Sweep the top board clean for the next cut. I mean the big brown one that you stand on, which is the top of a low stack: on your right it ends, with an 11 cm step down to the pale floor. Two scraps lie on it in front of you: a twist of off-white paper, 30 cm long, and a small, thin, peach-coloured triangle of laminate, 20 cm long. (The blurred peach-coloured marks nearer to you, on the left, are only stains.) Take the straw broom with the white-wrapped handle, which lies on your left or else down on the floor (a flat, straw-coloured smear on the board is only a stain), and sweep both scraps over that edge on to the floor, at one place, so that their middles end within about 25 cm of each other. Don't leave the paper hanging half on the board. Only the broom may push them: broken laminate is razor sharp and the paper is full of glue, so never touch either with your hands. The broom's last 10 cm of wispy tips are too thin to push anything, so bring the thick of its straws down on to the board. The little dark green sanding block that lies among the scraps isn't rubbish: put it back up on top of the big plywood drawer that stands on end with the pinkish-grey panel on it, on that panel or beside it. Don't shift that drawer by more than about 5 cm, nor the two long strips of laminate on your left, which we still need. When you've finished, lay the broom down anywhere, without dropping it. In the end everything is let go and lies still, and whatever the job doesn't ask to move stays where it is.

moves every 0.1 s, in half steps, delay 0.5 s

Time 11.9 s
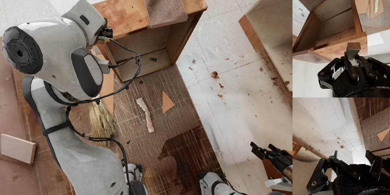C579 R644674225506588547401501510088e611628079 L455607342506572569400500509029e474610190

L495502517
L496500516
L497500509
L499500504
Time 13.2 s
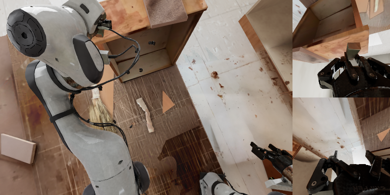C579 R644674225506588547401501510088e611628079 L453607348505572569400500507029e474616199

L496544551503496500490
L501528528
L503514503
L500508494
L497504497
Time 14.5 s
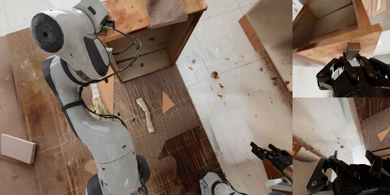C579 R644674225506588547401501510088e611628079 L453616356504572570400500506042e475619204

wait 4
L496470461
L493440422
L488446404496498499500
L479478420493496499500
L478500444496496502500
L478500441497496500509
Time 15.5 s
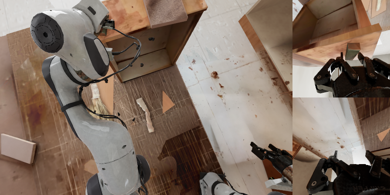C579 R644674225506588547401501510088e611628079 L453616356504572570400500506053e475618202

L469502433493496499509
L466508433493496499506
L471512440493494502504
L470516442493494502500
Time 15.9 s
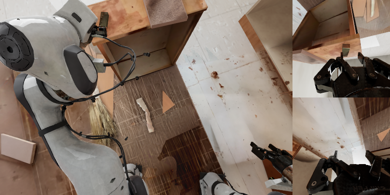C579 R644674225506588547401501510088e611628079 L449607339503574568400500504053e472610189

L464516442493494499500
L466526449491496497505
L462536456492494500505e475498466
L460542463490494502500e486500474
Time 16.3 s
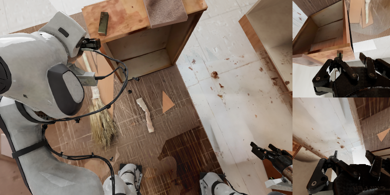C579 R644674225506588547401501510088e611628079 L442607326501577564400500500062e464605176

L462544473490494499500
L462548479490496499500
L458554483490496499500
L464556491490496499506
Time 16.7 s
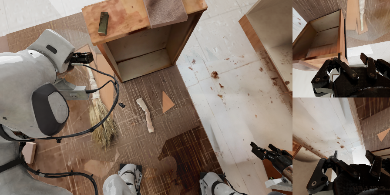C579 R644674225506588547401501510088e611628079 L434612314498581559400501496070e453604166

L463556499491496497506
L463558501492496500505
L463558504492496500500
L465558506493496499500
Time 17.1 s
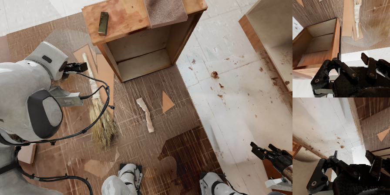C579 R644674225506588547401501510088e611628079 L425622309496585552400501491072e451604163

L465558506491496497500
L466560507493496499505
L468558508492498500505
L468560508492498500500
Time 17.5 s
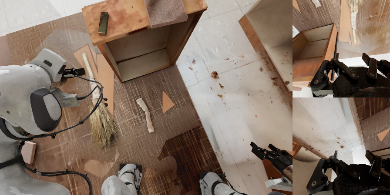C579 R644674225506588547401501510088e611628079 L416636307494589545401501486078e453604166

L468562511491496497500
L471562511491496497500
L471562511492496500500
L472562512492496500500
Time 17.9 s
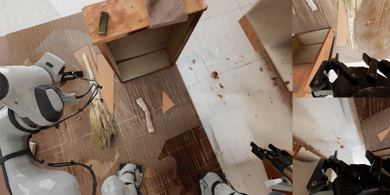C579 R644674225506588547401501510088e611628079 L408648307494592538401501483083e458605173

L475562515493498499500
L475564515493498499500
L479564516493496499500
L479564519492496500500
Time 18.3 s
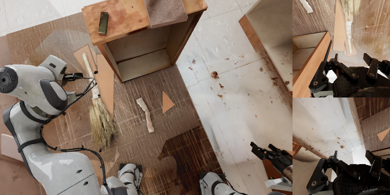C579 R644674225506588547401501510088e611628079 L401662309493595531402500480083e465608184

L479566519492498500500
L482566522493498499505
L484566520493498499505
L482566522493496499500
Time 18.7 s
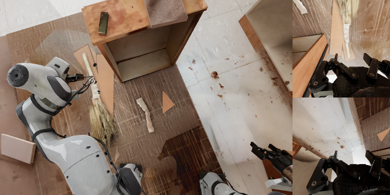C579 R644674225506588547401501510088e611628079 L397674311493596526403499477083e468612194

L487568523493496499500
L488566524493498499500
L488566524493498499500
L488566524493496499500
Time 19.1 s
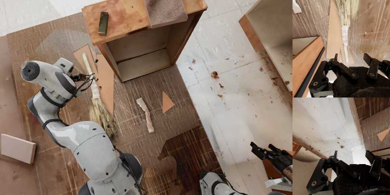C579 R644674225506588547401501510088e611628079 L393688314492598520403498475086e469618204

L490566526494496500500
L491566527494498500500
L490566526494498500500e473544532
L487568526493496499500e467548532
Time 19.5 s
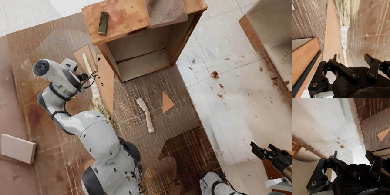C579 R644674225506588547401501510088e611628079 L390702318492599514404496472088e467626213

L487566526492496500500
L490566526492496500500
L492564526494498500500
L491552522496498499500
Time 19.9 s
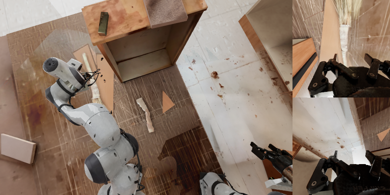C579 R644674225506588547401501510088e611628079 L388716322492599509405495470088e464636221

L491538516
L496530513496498499500
L499528513
L498524511
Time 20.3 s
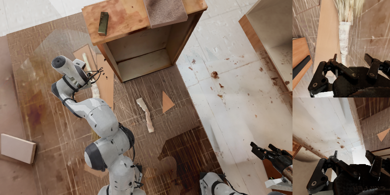C579 R644674225506588547401501510088e611628079 L385730326491600502406492468088e459646227

L496520510499498499500
L496516507
L499516507
L499514507
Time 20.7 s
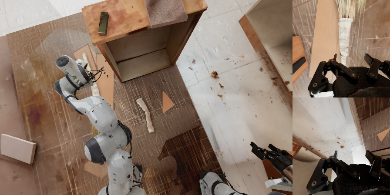C579 R644674225506588547401501510088e611628079 L384738329491600499406492467088e455654230

L499514507500500500500
L497514509
L497510506
hold
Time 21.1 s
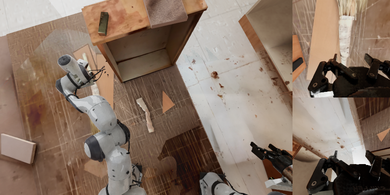C579 R644674225506588547401501510088e611628079 L383743330492600498406491466088e453659231

hold
hold
hold
hold
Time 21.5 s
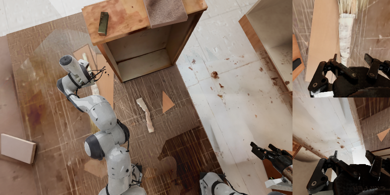C579 R644674225506588547401501510088e611628079 L383745331491600497406491467088e452661232

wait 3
L499530499499498501500
L498560496
L497580497
L497576500
L497566500
L497558500
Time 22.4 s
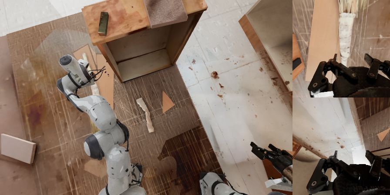C579 R644674225506588547401501510088e611628079 L383745331492600497406491466088e451663232

L499550501
L500540503
L499524501e487520499
L497516503e487514499
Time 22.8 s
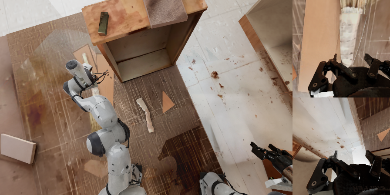C579 R644674225506588547401501510088e611628079 L383761330491600496407491465088e451669233

L497502500499500499460
L500498500499500499460
L499500499497500500460
L500506500499500501460
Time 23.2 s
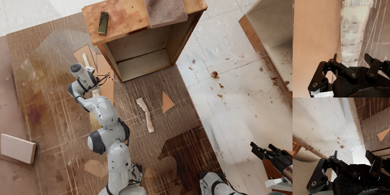C579 R644674225506588547401501510088e611628079 L383770331491600497407491466088e450673234

L500508500499502501460
L500508500500500500460
L500508500500500500460
L500508500500500500460
